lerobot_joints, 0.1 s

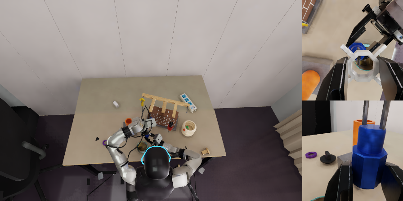R joints -51 -49 78 -9 54 -24 -5, 283 55 132, 47 88 0, 88 -47 0, 30. L joints -124 53 -79 1 -69 76 -52, 278 52 219, 9 -33 -94, -95 -31 1, 34. Camera -128 33 1189, 56 0 -83, 4 -100 3
{"right_j1.pos": -51.2, "right_j2.pos": -48.5, "right_j3.pos": 78.4, "right_j4.pos": -9.3, "right_j5.pos": 54.1, "right_j6.pos": -23.9, "right_j7.pos": -4.7, "right_grip.pos": 37, "left_j1.pos": -123.6, "left_j2.pos": 53.2, "left_j3.pos": -78.6, "left_j4.pos": 1.2, "left_j5.pos": -69.3, "left_j6.pos": 75.7, "left_j7.pos": -52.1, "left_grip.pos": 41}

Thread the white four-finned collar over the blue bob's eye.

{"right_j1.pos": -51.2, "right_j2.pos": -48.5, "right_j3.pos": 78.4, "right_j4.pos": -9.3, "right_j5.pos": 54.1, "right_j6.pos": -23.9, "right_j7.pos": -4.7, "right_grip.pos": 0, "left_j1.pos": -123.7, "left_j2.pos": 52.9, "left_j3.pos": -78.6, "left_j4.pos": 1.9, "left_j5.pos": -69.1, "left_j6.pos": 75.4, "left_j7.pos": -52.0, "left_grip.pos": 0}
